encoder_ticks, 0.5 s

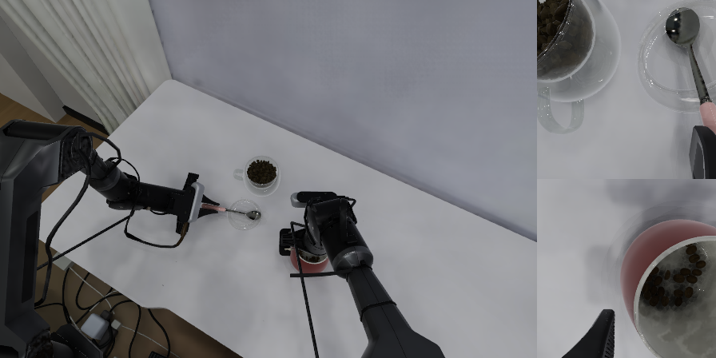R joints 39 154 -126 -4 60 15, 412 34 105, 12 5 -99, 46 -89 1, 99. L joints 24 146 -62 78 -49 25, 406 299 45, 50 -59 -63, -86 -25 -44, 10. Camera 142 10 823, 45 23 -86, 48 -87 2
2496,3798,616,2006,2733,2222,99,2316,3713,1343,2941,1492,2329,10

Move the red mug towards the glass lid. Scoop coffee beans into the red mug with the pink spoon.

2492,3726,667,2008,2753,2218,100,2294,3650,1371,2953,1567,2294,0
